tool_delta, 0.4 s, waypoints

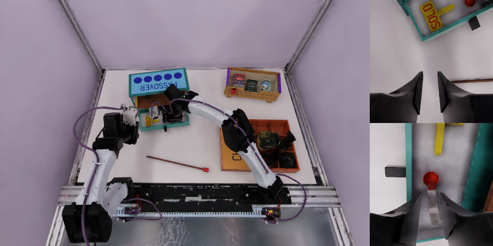R -91 900 532, -52 85 9, -22 -23 95, 34. L -250 831 410, 20 71 67, 96 0 -28, 26. Camera 954, -2 87 49, 100 2 0

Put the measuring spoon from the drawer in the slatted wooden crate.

R499500503499501499466 L500500500500500500501
